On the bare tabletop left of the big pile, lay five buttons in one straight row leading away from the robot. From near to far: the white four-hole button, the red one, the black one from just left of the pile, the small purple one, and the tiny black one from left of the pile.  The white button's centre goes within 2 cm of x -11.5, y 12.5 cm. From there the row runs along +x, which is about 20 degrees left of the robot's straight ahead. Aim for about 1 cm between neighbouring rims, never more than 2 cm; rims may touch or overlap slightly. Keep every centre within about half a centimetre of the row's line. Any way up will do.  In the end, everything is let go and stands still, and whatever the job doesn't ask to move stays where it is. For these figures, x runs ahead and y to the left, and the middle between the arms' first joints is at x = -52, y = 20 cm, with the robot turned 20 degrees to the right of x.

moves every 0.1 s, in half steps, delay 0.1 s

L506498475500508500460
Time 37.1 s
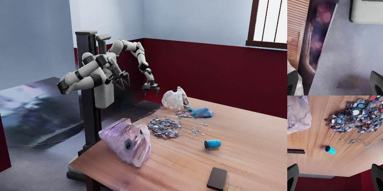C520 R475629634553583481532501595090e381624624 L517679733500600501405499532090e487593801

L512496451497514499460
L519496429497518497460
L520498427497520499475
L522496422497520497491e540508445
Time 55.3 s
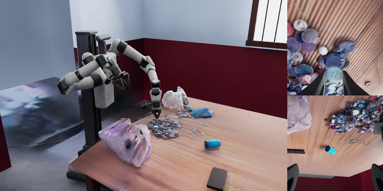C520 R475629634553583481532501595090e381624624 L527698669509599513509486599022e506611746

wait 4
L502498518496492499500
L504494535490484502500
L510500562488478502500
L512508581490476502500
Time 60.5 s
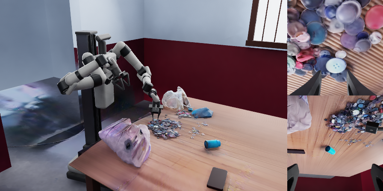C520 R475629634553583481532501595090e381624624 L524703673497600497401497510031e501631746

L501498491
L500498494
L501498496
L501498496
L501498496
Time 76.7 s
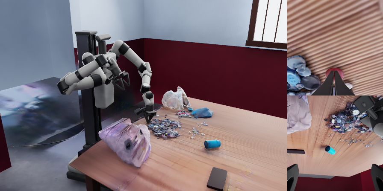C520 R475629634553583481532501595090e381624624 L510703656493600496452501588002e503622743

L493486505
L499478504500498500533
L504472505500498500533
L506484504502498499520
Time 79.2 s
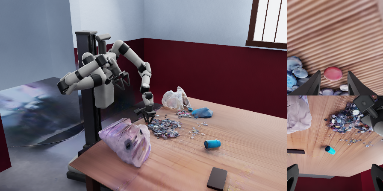C520 R475629634553583481532501595090e381624624 L510703657494600497451500587033e503623743

L497500499500500500482
L500500500500500500490
L500502500500500500494
L500500500500500500494
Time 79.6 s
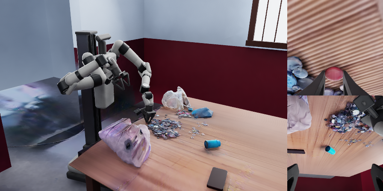C520 R475629634553583481532501595090e381624624 L510703657494600497451500587022e503622743

L500500500500500500494
L500492500500500500504
L500482500
L500470500
L501460497
L505472502
L505486502
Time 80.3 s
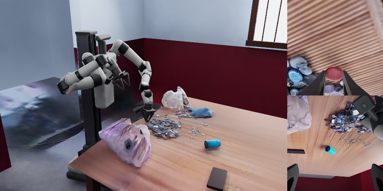C520 R475629634553583481532501595090e381624624 L508699656494600496453501588022e503621743

L505494502
L504494501
L503494501
L502492499
L504494499
L504496499
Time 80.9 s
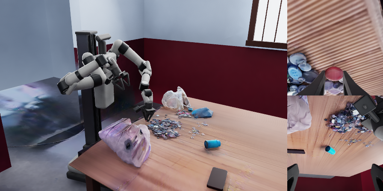C520 R475629634553583481532501595090e381624624 L509698656494600496452500588022e504620744

hold
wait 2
L516492522499498498500
L533486543501496496500
L549488559500494494500
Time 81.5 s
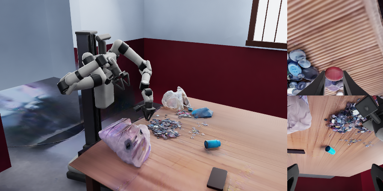C520 R475629634553583481532501595090e381624624 L511697660494600496451500587022e504619747

L552494562500494494500
L550496561500496494500
L532498541
L531498540499500496500
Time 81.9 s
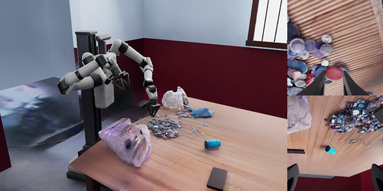C520 R475629634553583481532501595090e381624624 L521696672498600498447501585022e505615757

L536502546498500494500
L543500554498498494500
L537504544
L534506541499498496500
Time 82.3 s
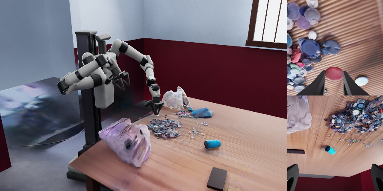C520 R475629634553583481532501595090e381624624 L528696682501600498445503583022e505612764

L535510545498500494500
L537512550498498494500
L534512545
L524516532501500496500
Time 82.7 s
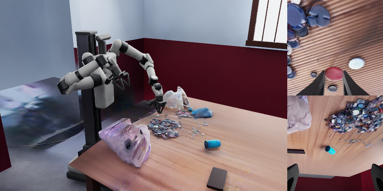C520 R475629634553583481532501595090e381624624 L534697690504600497444505582022e504611769

L519522523
L516526522499500498500
L511526517
L512522517501500497500
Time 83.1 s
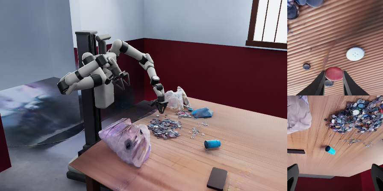C520 R475629634553583481532501595090e381624624 L537700694505600496443506582022e504611771

L511516513
L507514508
L505512507
L504514505
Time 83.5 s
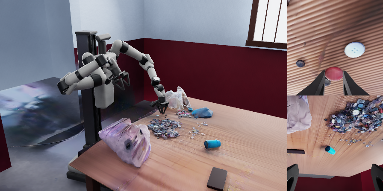C520 R475629634553583481532501595090e381624624 L539702695506600497443506582022e503612772

L503514501
L500516500
L499516498
L499514498
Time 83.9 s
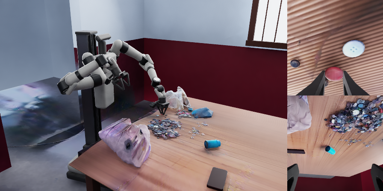C520 R475629634553583481532501595090e381624624 L539704697506600497442506581022e503613772

L499510498
L499506496
L499504496
L499504496
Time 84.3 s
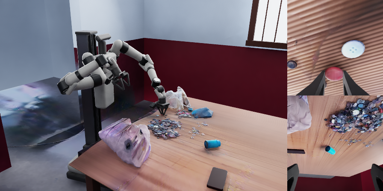C520 R475629634553583481532501595090e381624624 L539705697506600497443506582022e503613772

L499504498
L500504500
hold
hold
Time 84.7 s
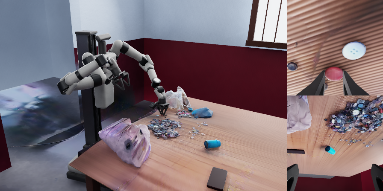C520 R475629634553583481532501595090e381624624 L539705696506600497443506582022e503613772

hold
L500500500499500498514
L500500500499500498508
hold
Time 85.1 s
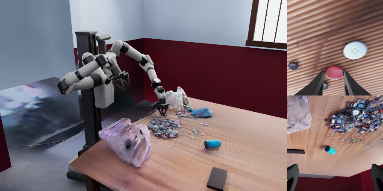C520 R475629634553583481532501595090e381624624 L540705696507600497443507582031e503613772

hold
hold
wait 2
L500490500
L497478499
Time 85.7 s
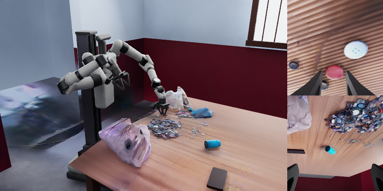C520 R475629634553583481532501595090e381624624 L540705696507600496443507582029e503613772

L499474496499490503493
L506474498498480501493
L507474491499472503500
L508470480497468503500
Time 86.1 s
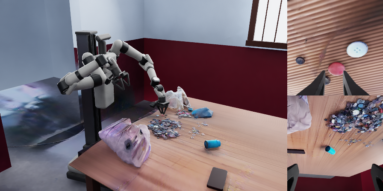C520 R475629634553583481532501595090e381624624 L540701696508600497434508575022e504613771

L512472470496466501500
L507476455494468502500
L507488455495470504500
L508500463495472504500
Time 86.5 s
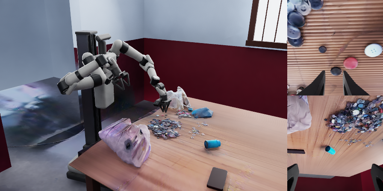C520 R475629634553583481532501595090e381624624 L544696689510599495419511558022e504614767

L501508480498478505500
L498510484498482505500
L502510487497484503500
L500512489497484503500
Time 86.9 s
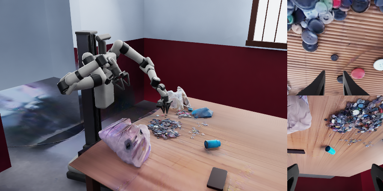C520 R475629634553583481532501595090e381624624 L544698686508600495412510546022e505618762

L498510494499490503500
L501508496
L501508497
L500510500
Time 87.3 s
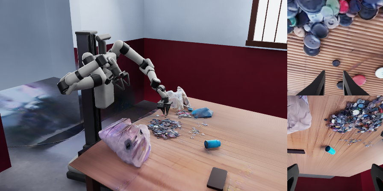C520 R475629634553583481532501595090e381624624 L544700685508600495410509543022e505620761

L499510498
L501508497
L501506497
hold
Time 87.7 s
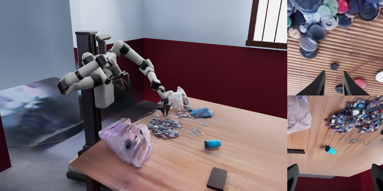C520 R475629634553583481532501595090e381624624 L544701686507600496410509542022e504621760

L501498496
L501498496
L501498496
L501498496
hold
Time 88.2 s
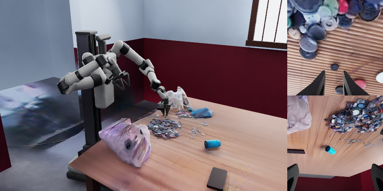C520 R475629634553583481532501595090e381624624 L544701685507600495410509542022e504621760

hold
hold
L502504499
L502508499
L499512498
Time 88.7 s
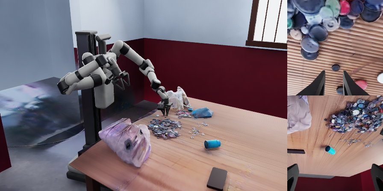C520 R475629634553583481532501595090e381624624 L544702685507600495410509542022e504621760

L497510497
L499508498
L500508500
L501512502
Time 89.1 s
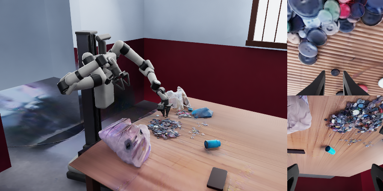C520 R475629634553583481532501595090e381624624 L544703685507600495410509542022e504622759

L500512500
L500512500
L500500500
L500500500
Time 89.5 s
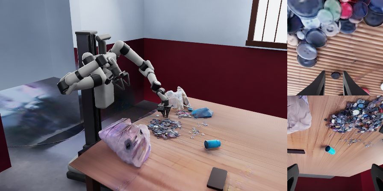C520 R475629634553583481532501595090e381624624 L544705685507600495410509542021e504623759

hold
hold
L500500500500500500486
L500500500500500500486
L498502501500500500493
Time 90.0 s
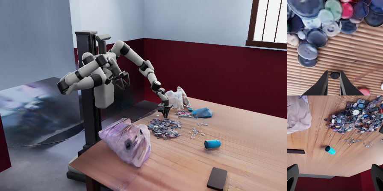C520 R475629634553583481532501595090e381624624 L544705684507600495410509542010e504623759

hold
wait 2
L498492501
L501482502
L500470500
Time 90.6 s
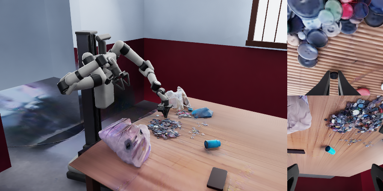C520 R475629634553583481532501595090e381624624 L544704683507600494410509543010e504622759

L501462502
L504472505
L501486504
L498496505
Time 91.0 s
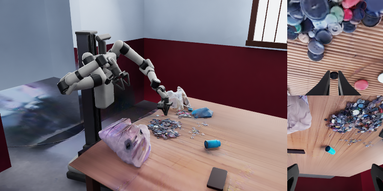C520 R475629634553583481532501595090e381624624 L544699683508599494410510543010e505620760

L498498505
L498498505
L498498505
hold
hold
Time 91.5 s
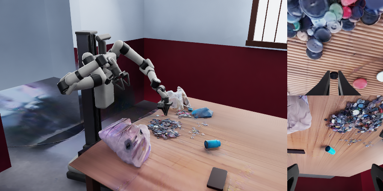C520 R475629634553583481532501595090e381624624 L544699684508600494410510542010e505620760

hold
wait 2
L513496512501494502500
L527494522501488502500
L545496537501484502500
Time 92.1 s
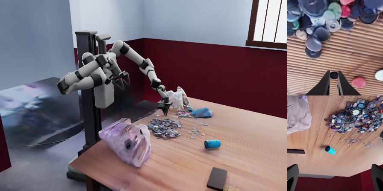C520 R475629634553583481532501595090e381624624 L545698685506600494409508540010e505619760

L554500542501484502500
L546506539501488504500
L524506519499494503500
L515512512499496503500
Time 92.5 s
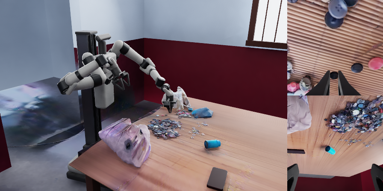C520 R475629634553583481532501595090e381624624 L554698692506600496405507531010e505619762

L517516511499496503500
L517518513499494503500
L512518509
L508514505498498501500
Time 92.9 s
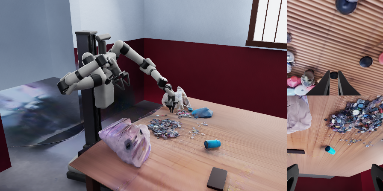C520 R475629634553583481532501595090e381624624 L557700695505600496404506527010e505619762

L508512505
L505512502
L504514501
L503514497
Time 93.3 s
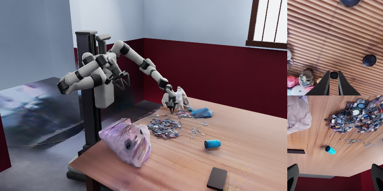C520 R475629634553583481532501595090e381624624 L558702697504600496404505526010e505620762

L502514495
L502510495
L503506497
L505504496
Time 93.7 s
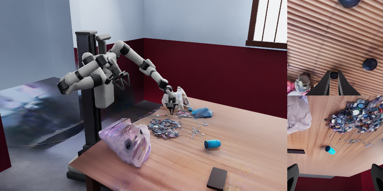C520 R475629634553583481532501595090e381624624 L557704696503600496404504526010e505621761

L505502496
L505502496
L503502497
hold
